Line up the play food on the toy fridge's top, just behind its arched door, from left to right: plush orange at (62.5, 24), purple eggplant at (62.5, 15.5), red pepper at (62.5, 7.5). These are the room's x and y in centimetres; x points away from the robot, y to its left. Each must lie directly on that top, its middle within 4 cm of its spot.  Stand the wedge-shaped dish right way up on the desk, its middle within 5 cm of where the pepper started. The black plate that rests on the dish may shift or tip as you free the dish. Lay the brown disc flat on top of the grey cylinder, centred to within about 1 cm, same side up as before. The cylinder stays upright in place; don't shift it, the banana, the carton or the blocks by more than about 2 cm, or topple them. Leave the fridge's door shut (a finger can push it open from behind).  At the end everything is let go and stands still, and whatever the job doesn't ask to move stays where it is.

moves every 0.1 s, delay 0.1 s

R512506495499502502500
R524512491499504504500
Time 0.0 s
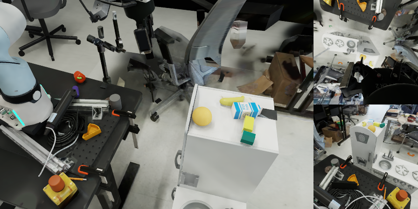C546 R499596396521597508502491600090e369508408

R536519486498506505500
R545524483497507506500
R548527481497508507500
R538520485498506506500
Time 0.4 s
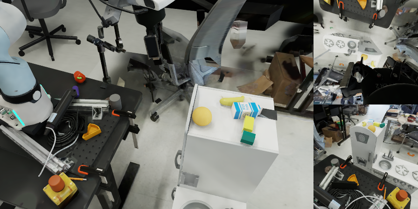C546 R504600394518598507505492600090e376507406

R537521485498506506500
R537522485497506505500
R539525483497507506500
R533521487498506505500
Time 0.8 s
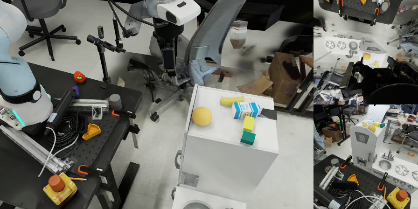C546 R516608390512599504512494599090e393507404

R533525487498506505500
R533528486498506505500
R534532485498506505500
R529526488498505504500
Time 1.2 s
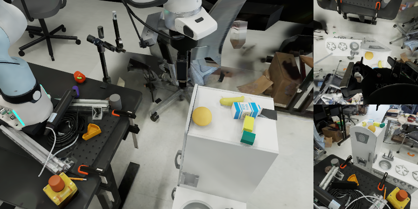C546 R523615388508600503516496599090e404510401

R527529488498505504500
R525529489498504503500
R522528490498504503500
R520525490498504502500
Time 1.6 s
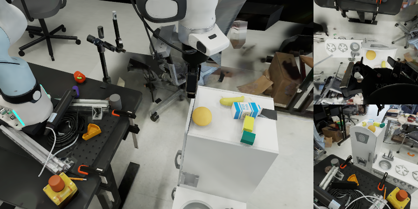C546 R530625385504600502520497598090e416514399

R516519491498503502500
R513515492498503501500
R511512492
R509510492
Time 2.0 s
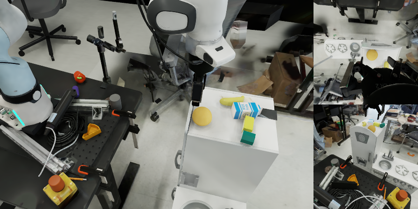C546 R534632384502600502522498597090e423518398

R508509493
R507509493
R506509493
R506509493498502501500
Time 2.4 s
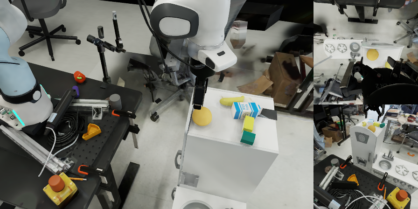C546 R535634384502600502523498597090e425519397

R505507493
R505504494
R504502494
R503500495
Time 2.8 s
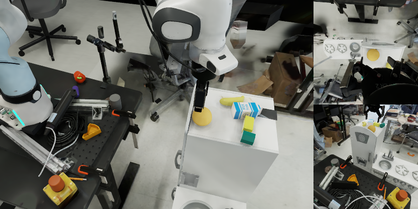C546 R536637383501600501523498597090e427520397

R502499495
R502499495
R502499496
R501500497
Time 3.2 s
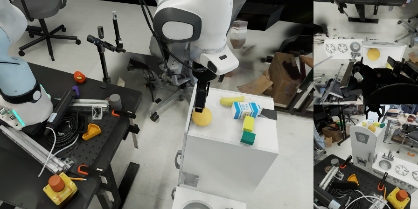C546 R537637382502600500524499597090e427520397

hold
hold
hold
hold
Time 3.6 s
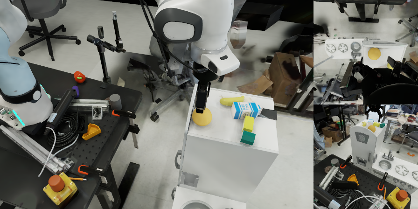C546 R537637382502600500524500597090e427521397

hold
R500503501
R501507502
R502510502
R504513503
R506513504500501500500
R508513504
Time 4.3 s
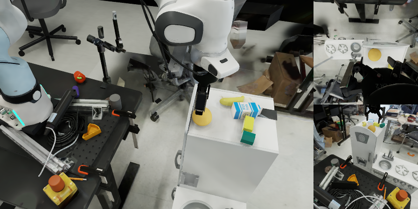C546 R537639382500600500525500597090e429522397

R508514504
R508514503
R507514502
R507514502
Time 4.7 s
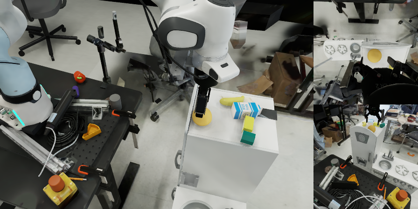C546 R538643383499600500525500597090e431523396

R507514502
R507514502
R507514503
R507514503500500499500
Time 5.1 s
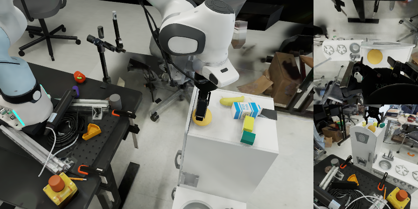C546 R538647383499600500525500597090e433525396

R506511502
R506511501
R506510501
R505511501
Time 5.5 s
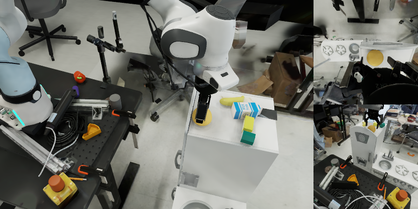C546 R539650383498600500525500597090e435527396

R505511501
R504511501
R504510501
R504508501
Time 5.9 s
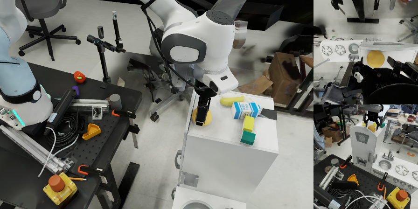C546 R539653383498600501525500597090e437528396

R504506501
R504503501
R504502501
R504501501499500498460
